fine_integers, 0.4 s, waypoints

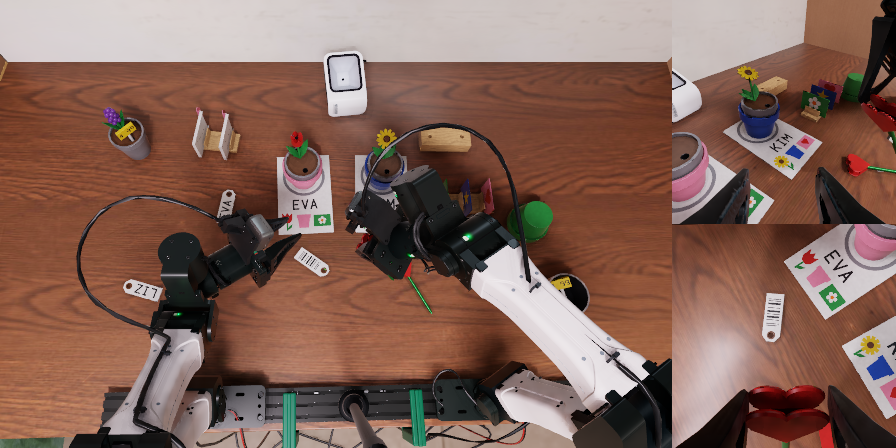R 254 -27 186, 21 51 -84, 86 -49 -9, 40. L 277 105 190, 55 -82 -19, -82 -56 6, 35. Camera 32 51 926, 33 -3 -94, -2 -100 3
25376,-2721,18606,-23596,-13285,-6343,4016,27687,10497,18990,18148,-9010,14580,3469

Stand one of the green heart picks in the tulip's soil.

26339,-2463,23359,-20141,-14337,-9087,0,26985,4783,17822,14936,-10653,12809,3367
